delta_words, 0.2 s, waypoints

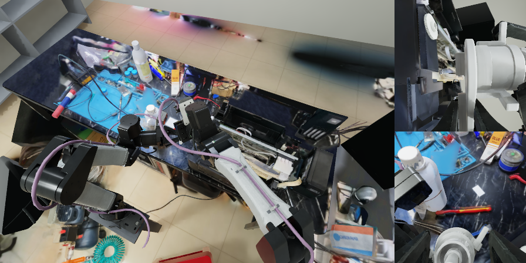R -47 581 371, -41 59 69, 87 3 49, 51. L -60 625 334, 99 10 13, 12 -98 -16, 11. Camera 783, 0 87 49, 100 0 0

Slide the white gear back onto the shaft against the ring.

R right 6 up 20 near 12 tipleft 1 open 1 L left 2 down 3 away 7 tipnear 1 ccw 3 close 11
